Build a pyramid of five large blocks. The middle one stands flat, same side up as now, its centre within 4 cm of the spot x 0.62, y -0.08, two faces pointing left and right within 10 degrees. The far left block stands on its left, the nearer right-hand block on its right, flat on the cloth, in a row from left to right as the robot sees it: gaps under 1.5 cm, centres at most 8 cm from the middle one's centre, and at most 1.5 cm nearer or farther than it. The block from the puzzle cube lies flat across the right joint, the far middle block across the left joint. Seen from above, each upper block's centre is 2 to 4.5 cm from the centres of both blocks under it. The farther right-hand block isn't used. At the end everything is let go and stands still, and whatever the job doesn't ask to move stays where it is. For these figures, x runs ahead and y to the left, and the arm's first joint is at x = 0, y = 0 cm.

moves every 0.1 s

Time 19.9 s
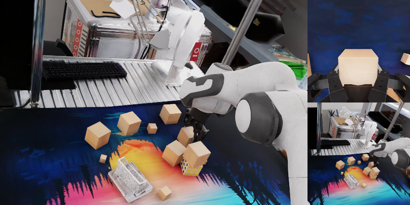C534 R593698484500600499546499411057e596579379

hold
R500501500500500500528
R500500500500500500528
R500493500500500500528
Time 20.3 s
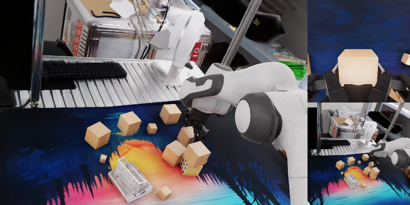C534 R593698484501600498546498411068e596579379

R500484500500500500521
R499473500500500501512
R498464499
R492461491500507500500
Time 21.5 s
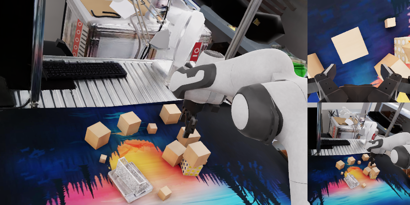C534 R582686479506600500503500400085e587570372

R493485466498529496500
R493486464498530496500
R493486463497530497500
R493487462497530497500
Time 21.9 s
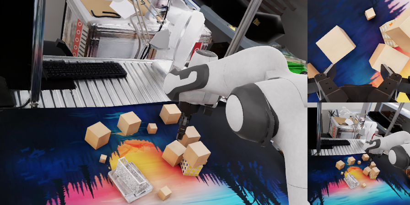C534 R579686474510599498475501403085e583568369

R493487462497530498500
R494488461497529498500
R494489461496527499500
R496489465496523500500
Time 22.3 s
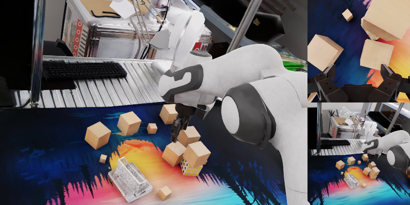C534 R576686468513599495451501413085e580567367

R499491468497518500500
R502491471497514501500
R503492472497512501500
R503492472497511501500
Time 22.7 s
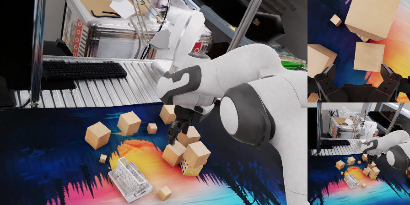C534 R576687464513599492441501419085e578566366

R502492473497510501500
R502492473498510501500
R501491475498508502500
R501490478498506502500
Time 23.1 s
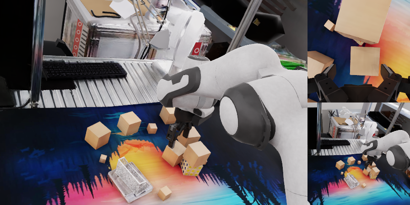C534 R577688461514599490436501423085e578565365

R501489481498505502500
R501488483499504502500
R500488484499504502500
R500488484499503502500
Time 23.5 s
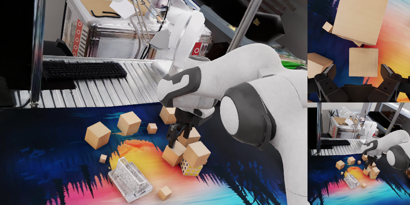C534 R577687460513599490435501424085e578564364

R500490485499503502500
R501493487
R501497490
R502501495
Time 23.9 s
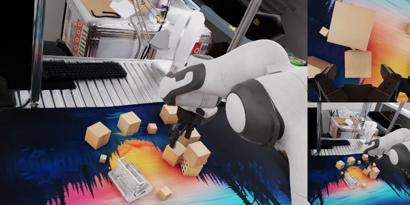C534 R577684457511599489433499426085e578561361

R501503499
R500503502
R500503503
R499502504
R499502504
R499502504
R499502504
R500502504
R500502504
R500502504
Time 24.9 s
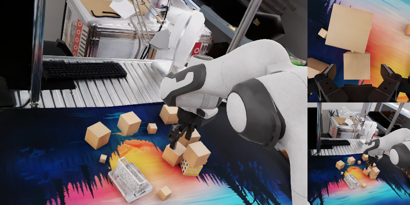C534 R577685456511599489433499426085e578561361

R500502503
R500501502
hold
hold
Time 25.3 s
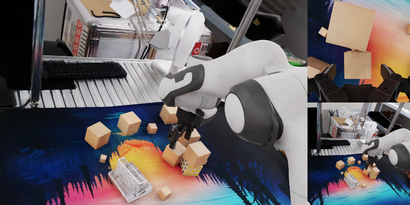C534 R577685457511599489433499426085e578562362

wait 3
R501508500
R501516500
R501516500
R500520501
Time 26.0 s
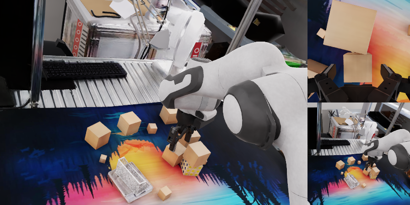C534 R578688456512599488433499426085e578563363

R498520503
R497519504
R497517504
R498514504
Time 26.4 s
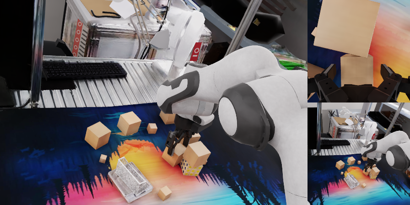C534 R578693456512598487432499426085e577565364

R498513505
R498512505
R498512505
R498512505
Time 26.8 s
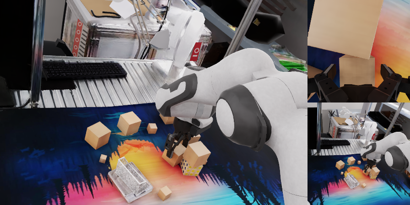C534 R578696456512598487432499426085e577567365

R497509504
R497506504
R497504504
R497502504
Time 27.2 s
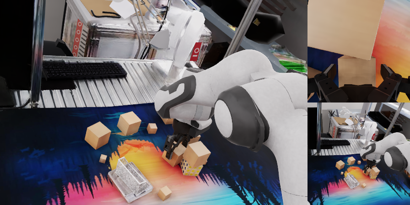C534 R578697456512598487432499426085e576568366

R498502504
R498502503
R499502502
hold
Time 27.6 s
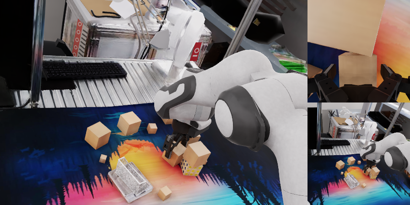C534 R577697457511599489432500426085e577568366

hold
hold
hold
hold
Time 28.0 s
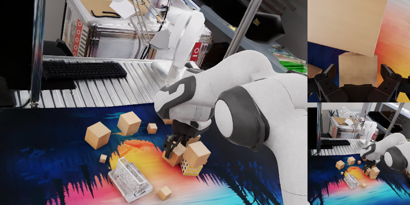C534 R577698457511599489433499426085e577568366

R500499499500500500460
R500499499500500500460
R500499499500500500460
R500499499500500500460
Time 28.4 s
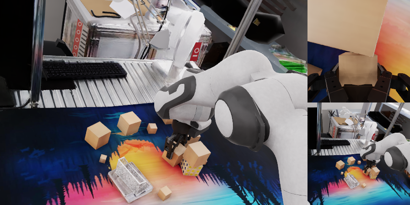C534 R577698457511599489433499426060e577568366

R500499499500500500460
R500499499500500500460
R500499499500500500460
R500499499500500500460
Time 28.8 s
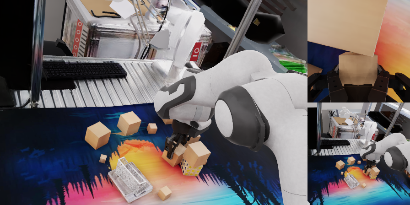C534 R577698457511599489433499426057e577568366

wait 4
R500493499
R500487499
R489482502500506500490
R479477504500511500490
R479479503499511500490
R475483504498514499490
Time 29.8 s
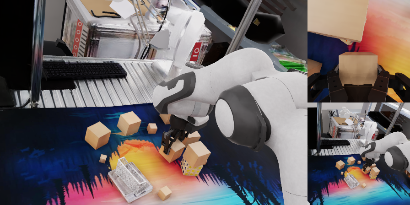C534 R572694458509599490429499430057e576567365

R476488504498516499490
R478492505498517498490
R485495505498513498490
R488501505498510498490
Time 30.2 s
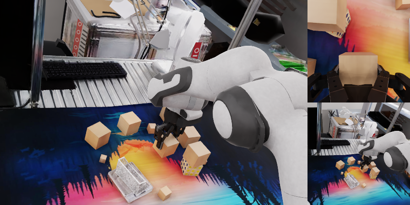C534 R566691459507599488421498439057e575567365

R491505505498509497490
R492507505498508497490
R491507505499507497490
R490506505499507497490
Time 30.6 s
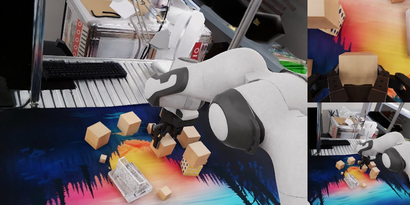C534 R563693460506599488417498444057e574569366

R490505505499507498490
R490505506498507498490
R493503505498505498490
R496502504498504498490
